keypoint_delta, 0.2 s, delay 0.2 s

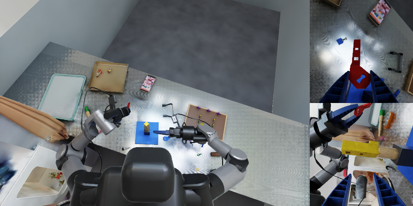R 22 1028 288, -100 6 6, 7 98 17, 38. L -163 1005 424, 26 79 55, 87 -44 22, 37. Camera 1193, 2 90 43, 100 -2 0

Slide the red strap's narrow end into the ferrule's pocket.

R500500500500496499501505501 L550404557484553391550517398
